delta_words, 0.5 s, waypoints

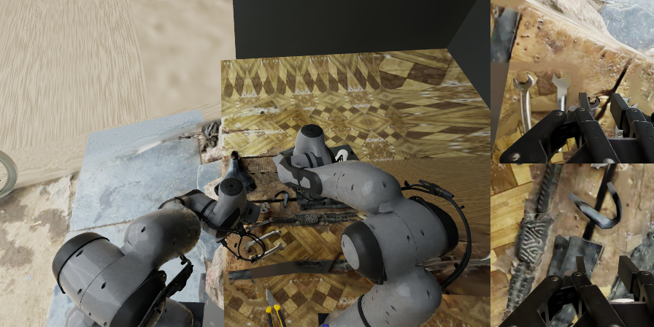R 196 1058 598, 0 100 0, -35 0 94, 42. L -56 1090 421, 0 100 2, -43 -1 90, 32. Camera 1214, -2 83 55, 100 2 0

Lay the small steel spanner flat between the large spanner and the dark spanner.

R right 0 tipaway 0 close 1 L left 24 up 12 near 7 tipnear 1 cw 1 open 1
